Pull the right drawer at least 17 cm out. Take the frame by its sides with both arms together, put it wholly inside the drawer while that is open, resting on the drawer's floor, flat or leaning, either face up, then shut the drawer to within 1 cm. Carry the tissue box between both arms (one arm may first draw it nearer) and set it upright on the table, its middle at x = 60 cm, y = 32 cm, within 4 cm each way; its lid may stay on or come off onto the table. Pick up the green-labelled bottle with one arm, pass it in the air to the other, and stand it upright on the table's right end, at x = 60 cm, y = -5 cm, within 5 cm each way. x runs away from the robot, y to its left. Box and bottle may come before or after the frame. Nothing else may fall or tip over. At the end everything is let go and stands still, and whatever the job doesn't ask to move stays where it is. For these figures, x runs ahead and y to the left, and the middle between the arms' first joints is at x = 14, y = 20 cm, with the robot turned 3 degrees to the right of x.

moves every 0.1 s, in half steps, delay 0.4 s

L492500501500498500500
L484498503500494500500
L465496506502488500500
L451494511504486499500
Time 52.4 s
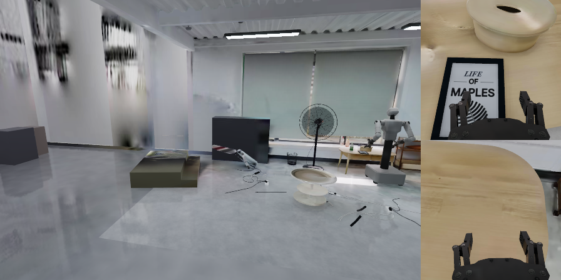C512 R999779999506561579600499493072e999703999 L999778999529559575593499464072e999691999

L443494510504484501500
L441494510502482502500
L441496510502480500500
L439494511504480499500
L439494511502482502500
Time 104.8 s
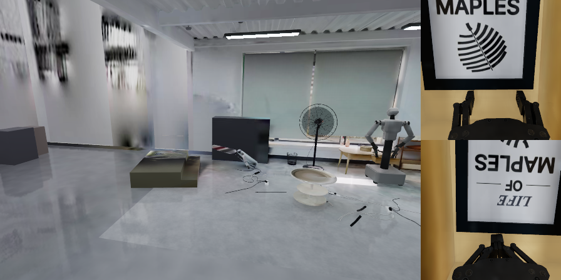C512 R999833999471596504516500599000e999701999 L999832999529596493477500403063e999707999

R498498500 L496498501
R504498499 L490498502
R512472498 L486472502
R518446499 L482446503
R518416499 L479416506
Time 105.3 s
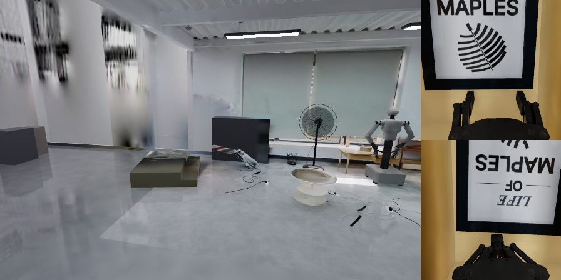C512 R999834999468595504515500599000e999700999 L999832999531595493477500403063e999707999

R518396499 L477398506
R510416500 L487420504
R496442503 L498446500
R491444497503506504500 L499444506504502497500
R499436494503512504500 L496434515508502497500
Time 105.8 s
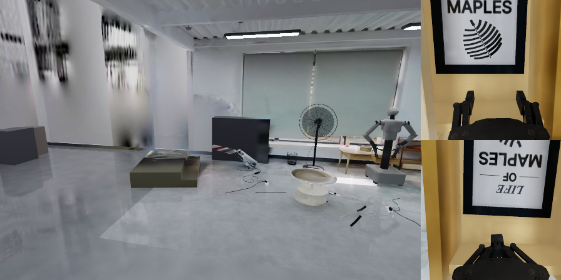C512 R999818999469595504515501599000e999692999 L999816999531595493477500403063e999701999

R501458482503520508500 L494450534515502495500
R501480480508528509500 L490468548525502494500
R507496468506534509500 L485480553528502495500
R504498467506534511500 L484486549528504495500
R509500468506534509500 L485486551527504493500e481488485
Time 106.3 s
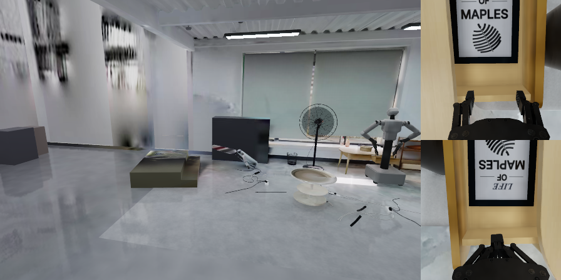C512 R999804999466594510524498597000e999682999 L999802999533594498476507403063e999694999

R509500468504534510500 L482486550527504493500e483488483
R509500468506534509500e493492459 L483486552528502495500
R511502468505534507500e491494459 L482488550528502495500
R510502466504536510500 L483488552528502495500
R509500468506536509500 L481490552528502495500
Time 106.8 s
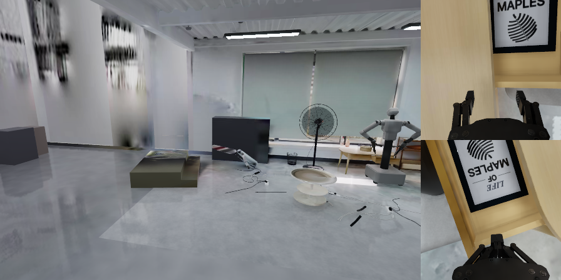C512 R999803999464589528554495584000e999678999 L999798999539589522474534410063e999690999

R510502466505534507500 L483488554528504495500
R506502466506534509500 L481490552528504495500
R507502468506534509500 L481488554530502495500
R509502468506534509500 L479488552528502495500
R508506464504530510500 L483488552528504495500
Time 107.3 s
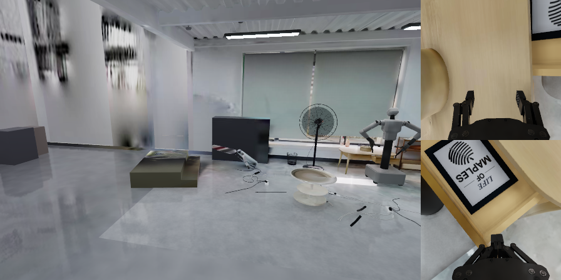C512 R999802999470584545579496562000e999677999 L999794999545578543474558423063e999688999

R507510460503524508500 L483488554530504495500
R508518454500514502500 L485488553527502493500
R507524446 L485488553527502493500
R504532453 L485488555530502495500
R501540461 L485488555530502495500
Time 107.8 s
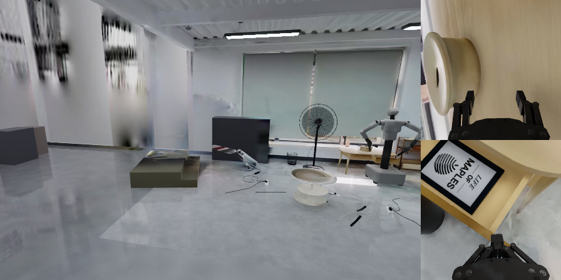C512 R999803999477578558593500537000e999679999 L999790999551561561476578442063e999688999

R500548478 L487488555528504495500
R501556492 L485488553528502495500
R501554508 L489490542520500497500
R504552513 L495496527512502498500
R509540531e469532509 L498496514508502497500
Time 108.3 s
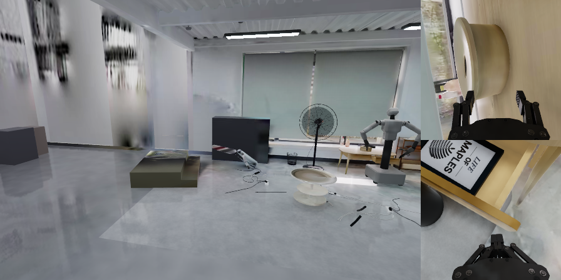C512 R999812999479579557594500534000e999684999 L999786999556540572479591465063e999692999

R512528543e478524512 L499498506
R516514556
R514506558 L502498502
R516498570 L502498502
R514496571 L502498502
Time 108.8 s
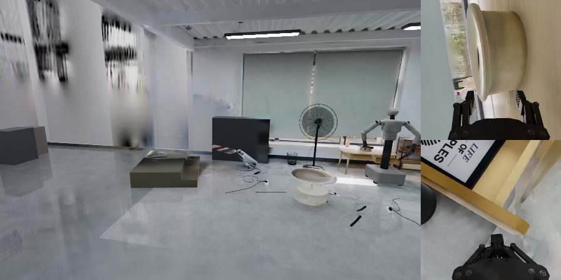C512 R999823999478579557594500535000e999693999 L999785999558531576481595476063e999694999

R514496569
R514496569
R514494569
R514494569
R516494568
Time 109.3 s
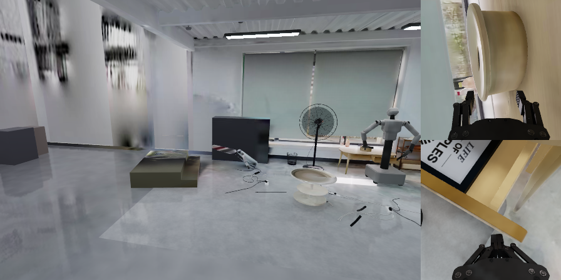C512 R999825999479580556594500535000e999695999 L999785999558531576481595476063e999695999

R514496571
R514496569
R513496561
R510496543
R508496535
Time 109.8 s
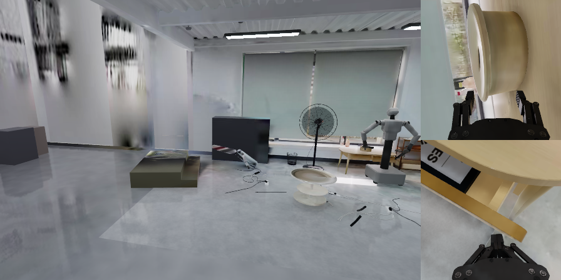C512 R999825999479580556594500535000e999696999 L999785999558531576481595476063e999695999

R507498531
R507498531
R504498524
R503498520
R503498520
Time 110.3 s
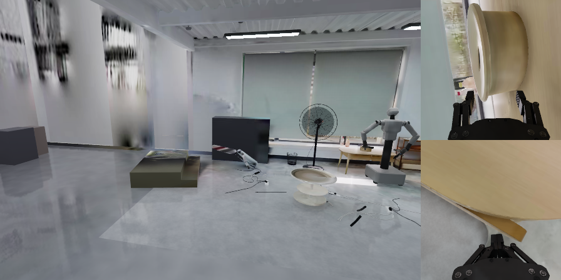C512 R999824999479580557594500535000e999698999 L999785999558531576481595476063e999695999

R503496520
R503496518
R503496516
R503498516
R503498518e492506499
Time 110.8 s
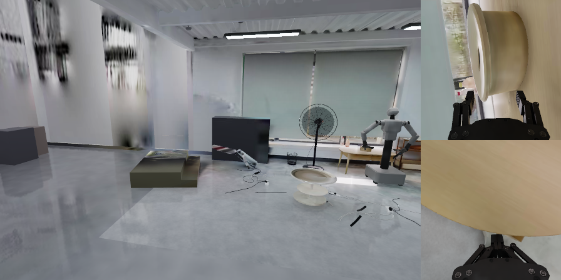C512 R999825999479580557594500535000e999698999 L999785999558531576481595476063e999695999

R503496518
R503492518504504501500
R503492518
R505492517
R505492517
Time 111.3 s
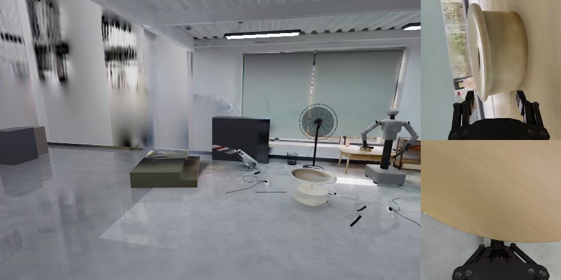C512 R999825999478580556593501536000e999699999 L999785999558531576481595476063e999695999

R503492518
R503492518
R503492518
R503492518
R503490506 L508502509500500500475
R501490494 L515502518500500500475
R497490474 L524504530500500500485
R494494454 L527506538
R492478453 L527504540
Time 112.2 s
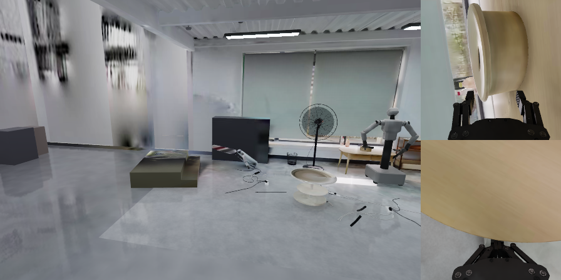C512 R999825999479580556594500535000e999698999 L999785999558530576481595476053e999695999

R490460463 L525502536
R488440480 L519500525
R488430492 L513500516
R488436500 L506502509
R485444507 L503500506
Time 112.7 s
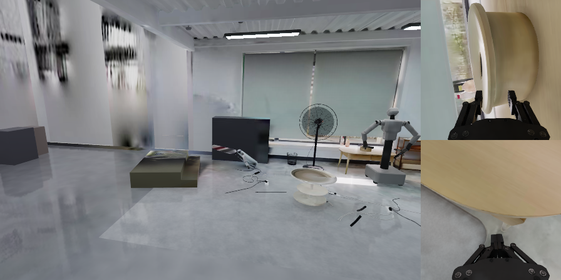C512 R999820999480579558594499534000e999694999 L999786999558530576482595476038e999698999

R484448511
R486454513
R488464510
R491476508
R493480505
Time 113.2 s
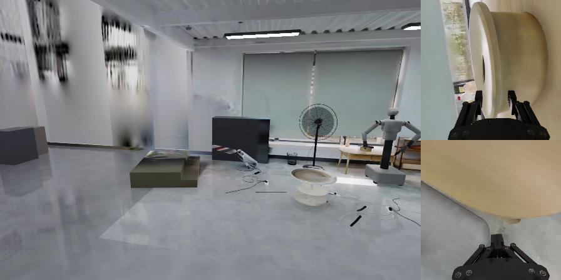C512 R999804999479579558594500534000e999684999 L999786999558530576482595476038e999699999

R493482505
R495484505e501494492
R494486503e498496490
R494488503
R494490503
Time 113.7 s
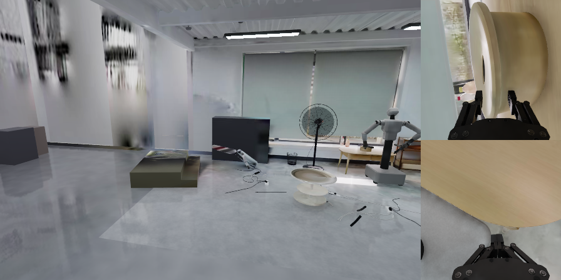C512 R999798999479579558594500534000e999680999 L999786999558530576481595476038e999699999

R496490503
R496490501
R496492501
hold
hold
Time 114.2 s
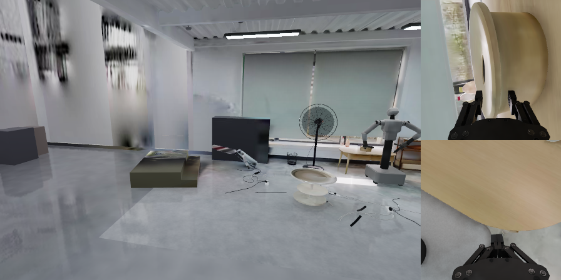C512 R999795999479579558594500534000e999679999 L999786999558531576481595476038e999699999

hold
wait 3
R495500505 L500500500500500500462
R488500512500498500500 L500500500500500500462
R472498527502494502500 L498502498500500500476
R460498535504490501500 L497504496498500502486
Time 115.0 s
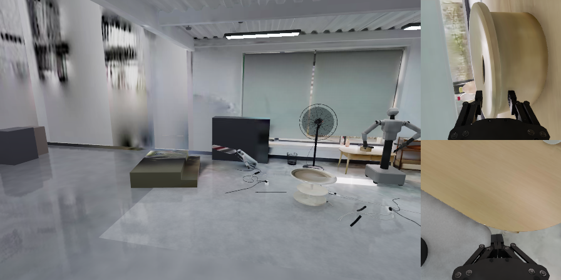C512 R999794999479579558594500534000e999679999 L999786999558531576481595476038e999699999

R454498538504490501500 L493504493498500502486
R454498540502490502500 L488504488500500500486
R453498543502490502500 L475506476
R455498542502490502500 L466506465
R452500541502490502500 L459506461
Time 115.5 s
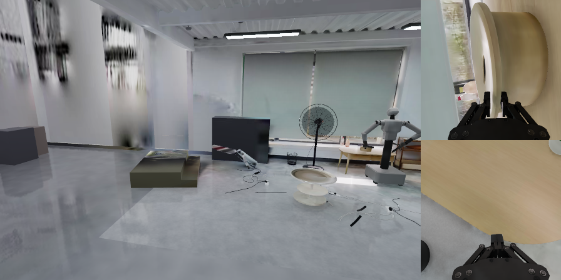C512 R999794999476578557592500539000e999683999 L999785999558531576481595476015e999698999

R455500542504490501500 L456508457
R453498543504490501500 L456508457
R454498540502490502500 L456508455
R452498541502490502500 L456508455
R455500542502490502500 L456508455
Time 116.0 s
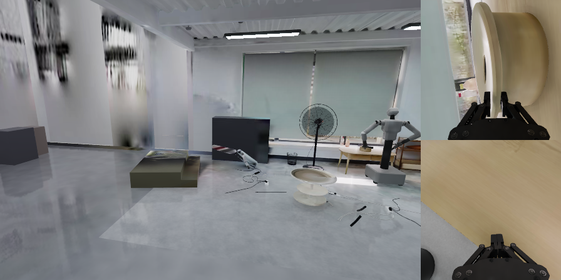C512 R999794999469577556588501547000e999690999 L999785999558529576482596477015e999696999

R455498542502490502500 L458508455
R457498542502490502500 L458508455
R452498541502490502500e470526528 L458508455
R454500540504490501500e468526528 L457508453
R455498542504492501500 L460506456
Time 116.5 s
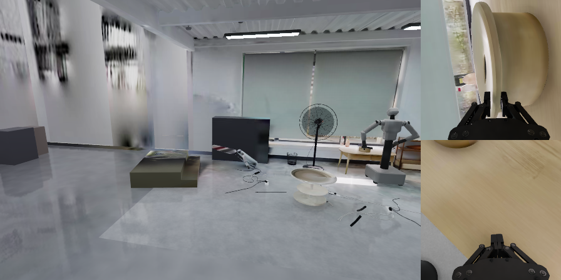C512 R999793999464575555584501554000e999697999 L999785999558529576482596477015e999693999

R457500544502492500500 L460506458
R452498541502490502500 L470506469
R455498542502490502500 L480508477
R456500540502490500500 L489506486
R455498542504490499500 L492506491
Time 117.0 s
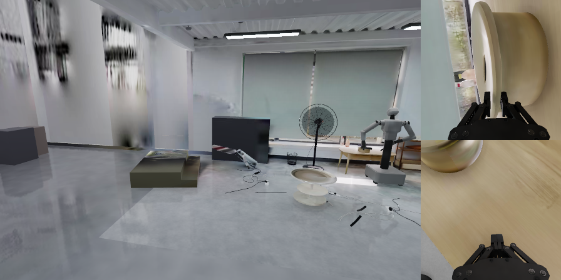C512 R999793999458574553579501561000e999702999 L999785999558529576482596477015e999690999

R456500538502490502500 L495506493
R461500535502490502500 L495506493
R474500527502494500500 L495506493
R479500520502494500500 L495506493
R479500518502494500500 L497506494
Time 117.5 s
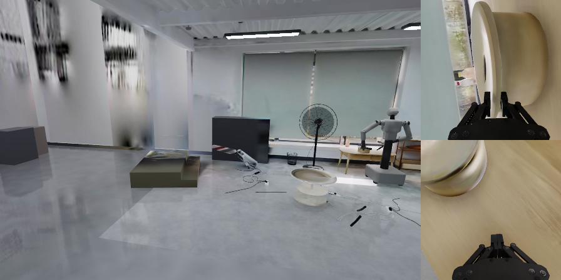C512 R999793999453572550574501567000e999706999 L999785999558529576482596477014e999689999

R483498517 L497504496
R484498513502496500500 L497504496
R488500510 L497504496
R490500510
R491500508
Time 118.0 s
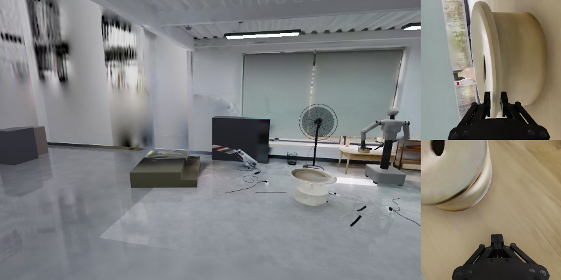C512 R999793999450571550571501570000e999707999 L999785999558530576482596477015e999689999

R491500508500496500500
R491500508
R492498510
R493500505
R496500503
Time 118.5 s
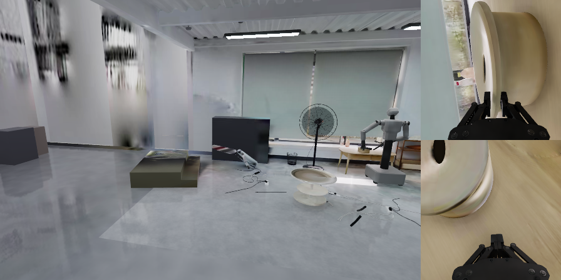C512 R999793999449571548570501572000e999707999 L999786999558530576482595476015e999689999

hold
hold
hold
R494502503 L500502498498500502530
R490504504 L500502498498500502530
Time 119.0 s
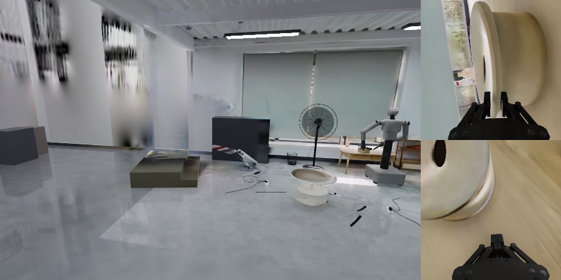C512 R999793999449571548569500572000e999707999 L999786999558530576482595476015e999689999

R487506504 L497498494500500500523
R485508507 L495488495502500498506
R487506506 L482490481
R491506506 L473492472498498498500
R497504505 L466498482487496496500
L465500496477496496500
L464500514471496495500
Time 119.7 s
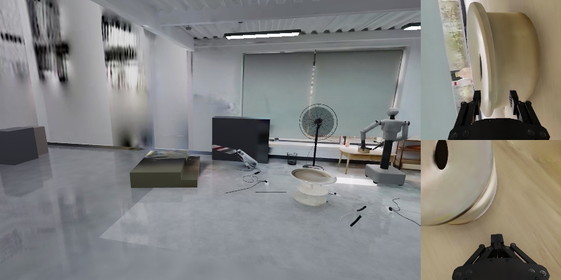C512 R999794999449571548569501572000e999708999 L999786999558531575481595475043e999687999

L466500524468496493500
L470498538468494493500
L475498543468494493500
L480496548468496493500
L480496550468496493500
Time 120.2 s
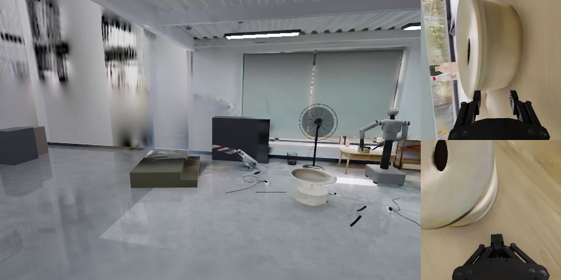C512 R999795999449571548569500572000e999708999 L999788999556547568486587452043e999680999

L483498556470494493500
L484502558470494493500
L488502561470494493500
L494502560473494495500
L502498544485498496500
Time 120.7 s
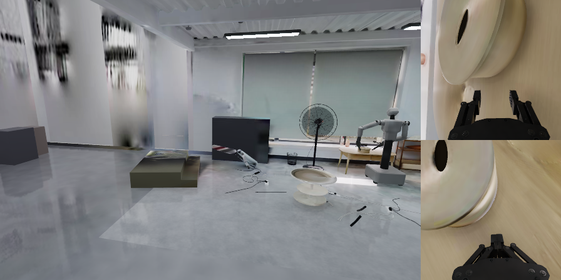C512 R999795999449571548569500572000e999708999 L999791999556564552494566425043e999673999

L505498540489498496500
L506502533487498496500
L507498537489498498500
L505498530491498497500
L509496527495498497500
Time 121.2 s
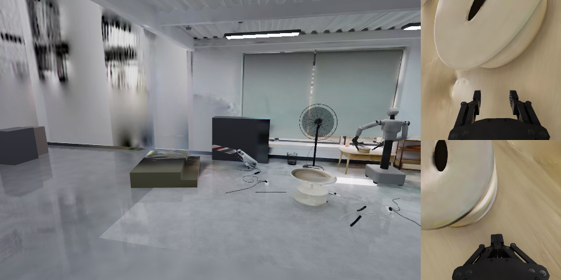C512 R999795999449571548569500572000e999708999 L999793999557573538499546411043e999675999

L507498519497498496500
L507498517495500497500
L507498517
L508496521498498498500
L507498519495498497500
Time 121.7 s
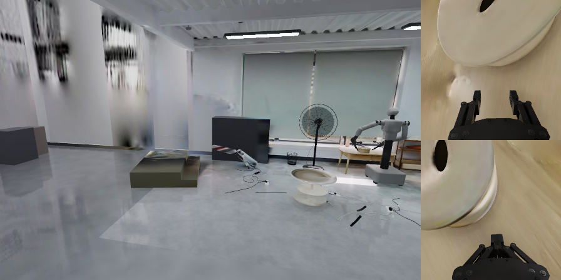C512 R999795999449571548569500572000e999708999 L999794999558575533501539408043e999678999

L507496517
L508494513
L508496509
L507496507
L509496507
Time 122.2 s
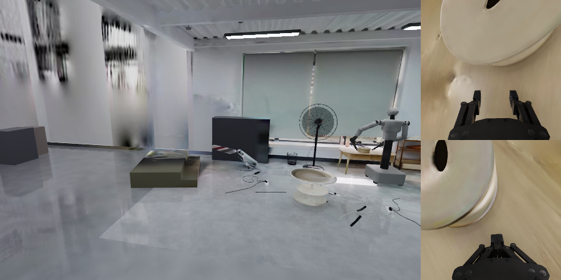C512 R999795999449571548569500572000e999708999 L999795999558576529502534406043e999680999

L509494507
L505496505
L503498504
hold
hold
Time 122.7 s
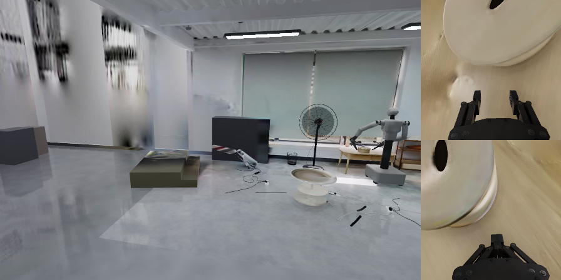C512 R999795999449571548569500572000e999708999 L999794999558576529502535406043e999680999

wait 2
R486512502 L514512498
R472524505 L528524495
R468526504 L533528494
R472526503 L529526493
R476520504 L525518494
R478514502 L525514494
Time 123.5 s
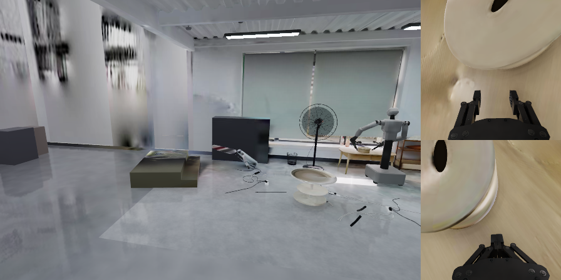C512 R999797999449571549569500572000e999708999 L999796999559575530502535406043e999681999

R482506503 L525506494
R482502503 L527502491
R488494502 L532498488
R486488500 L544494486
R484484499 L554490484
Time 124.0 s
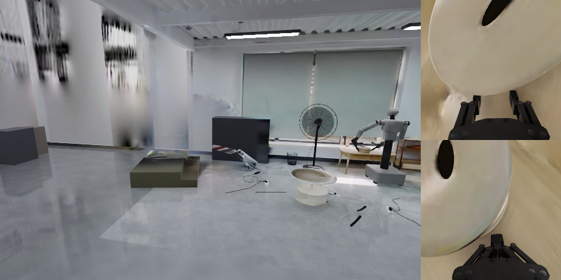C512 R999801999449571548569500572000e999708999 L999800999558575530503535406043e999685999

R478480500 L558488486497504494500
R473476499501496506500 L555486488499504492500
R469472497501496508500 L547484490501504492500
R465462498504496510500 L543476488499504492500
R461454499504496510500 L541468489499506492500
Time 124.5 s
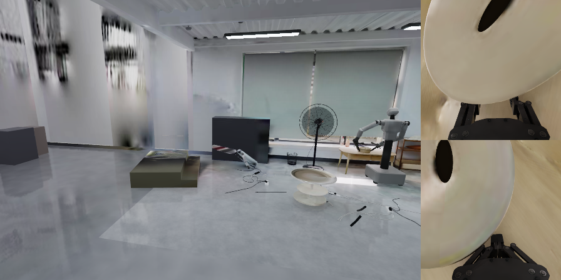C512 R999802999452573549570498571000e999708999 L999801999554578531503535406044e999683999

R465442500501496508500e522496500 L543458490501506492500
R465434500502496510500e526496499 L543452488499504492500
R466432502504496510500 L543450488498504490500
R467434500504496510500 L542452487500506490500
R465450498504496510500 L540468487499506492500
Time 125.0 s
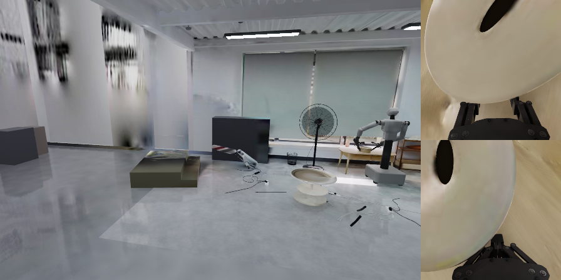C512 R999798999453574548570498571000e999708999 L999796999554578531503535406045e999680999

R463468498502496510500 L538484487499504492500
R463476496502498510500 L538490487499504492500
R463476498502498510500 L538492487499504492500
R463476496502496510500 L536492488499504492500
R461476497502496510500 L536492488499504492500
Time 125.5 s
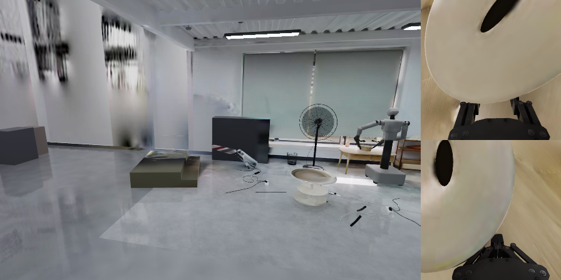C512 R999790999453574549570497572000e999707999 L999788999555578531503535406045e999674999

R461476499502496510500 L536492488499504492500
R461474499502496510500 L537490490501506492500
R479476510502496510500 L553492501501506492500
R498476523502496510500 L569492514498504490500
R512478534501498508500 L583492522498504490500
R512480534501498508500 L583492524501504492500
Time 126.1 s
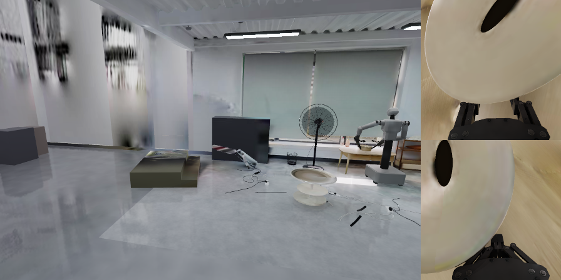C512 R999790999453574549570497571000e999707999 L999788999554578531503535406045e999675999

R510484533503496508500 L581496522501504492500
R512488532503496508500 L583498522498506490500
R510492533501498508500 L581502522499506492500
R510494535501498508500 L581506524501504492500
R508500533501496508500 L579514523501504492500
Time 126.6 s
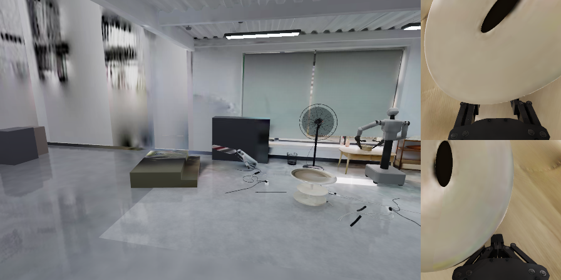C512 R999791999452574548570498572000e999705999 L999789999554578531503535406045e999680999

R508506533501496508500 L579518521501504492500
R492508522503498508500 L562520507499504492500
R475510508503498508500 L544520494499506494500
R462506501501496508500 L533518490499506494500
R465502500501496506500 L535512490499504492500
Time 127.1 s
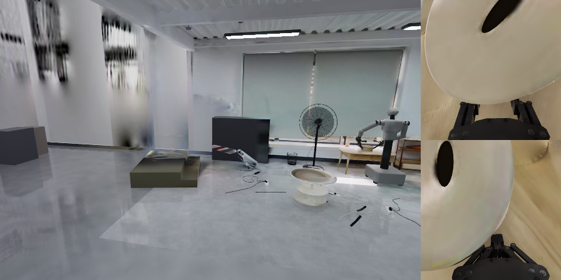C512 R999795999452573548569498572000e999703999 L999794999555578531503535406045e999686999

R466496502503496506500 L535506492501504494500
R466494502501496508500 L535504492501504494500
R472496501501496508500 L529504491499504494500
R479498498501496506500 L525502490499504494500
R487500494501496506500 L515504491499504494500
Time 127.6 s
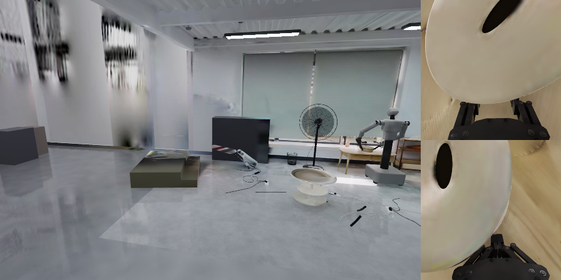C512 R999800999452573549570498571000e999703999 L999799999555577531503535406045e999690999

R495502493 L507504493499504494500
R499504492 L503506493
R503502495 L497502494
R507500495 L493500497
R510498496 L489500498
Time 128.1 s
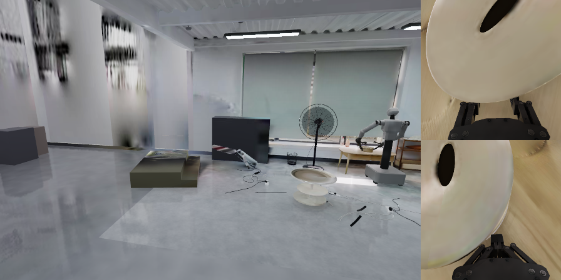C512 R999801999449571549569499573000e999703999 L999800999558576530503535406045e999691999

R510498496 L486500500
R509500494 L484498503
R511500494 L484498503
R507500495 L488498502
L492500501
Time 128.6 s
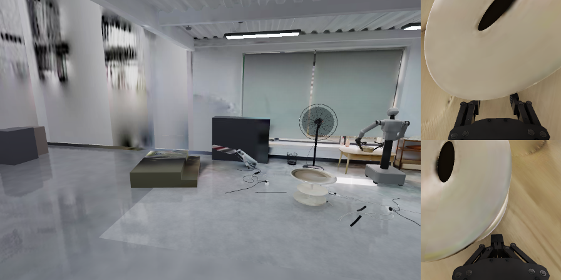C512 R999801999449571549568499573000e999702999 L999801999559575529502534406044e999692999

R497502496 L494500501
R499502496 L494500501
R499502496 L496498501
hold
hold
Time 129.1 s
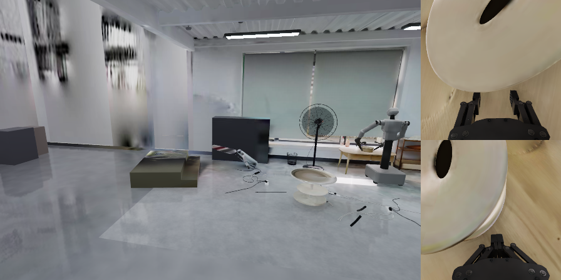C512 R999801999449571549568499573000e999702999 L999800999559576529502534406044e999691999

hold
R516490497500502500540 L482490503500500500522
R532480494500500500540 L468480506500500500522
R544466494500500500540 L455466508500500502513
R543454492500500500531 L455456508
